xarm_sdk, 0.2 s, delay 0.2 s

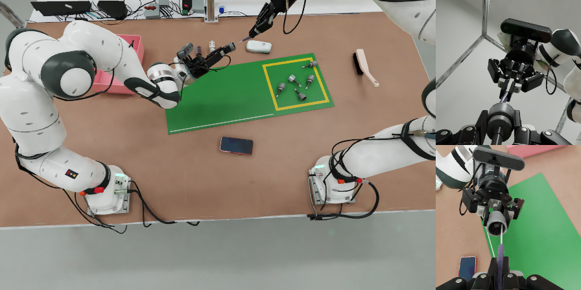R 436 -132 424, -13 54 -83, 95 -17 -26, 10. L 424 -45 366, 13 -83 54, -83 21 52, 32. Camera -174 26 1018, 31 -2 -95, -4 -100 1
right.set_servo_cartesian([436.4, -132.1, 423.6, -162.4, -29.5, 71.1])
right.set_gripper_position(94)
left.set_servo_cartesian([424.4, -45.5, 365.5, 44.2, -41.2, 43.3])
left.set_gripper_position(309)

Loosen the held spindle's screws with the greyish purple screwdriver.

right.set_servo_cartesian([436.3, -137.4, 432.6, -162.4, -29.6, 71.0])
right.set_gripper_position(3)
left.set_servo_cartesian([423.4, -46.3, 365.4, 44.1, -41.2, 43.3])
left.set_gripper_position(2)
